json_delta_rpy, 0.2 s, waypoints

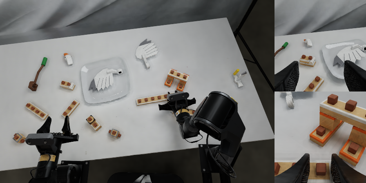R 295 -173 37, 87 5 -48, 6 -100 1, 28. L 184 290 205, 97 -5 -23, -7 -99 -8, 57. Camera -20 -13 840, 40 1 -92, -11 -99 -6

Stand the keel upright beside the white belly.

{"right": {"position": {"x": -5.1, "y": -0.3, "z": 27.2}, "rotation": {"roll": 0.1, "pitch": 0.0, "yaw": 0.0}, "grip": 0.29}, "left": {"position": {"x": 4.3, "y": -15.3, "z": 7.3}, "rotation": {"roll": 8.3, "pitch": 5.3, "yaw": -6.4}, "grip": 0.56}}
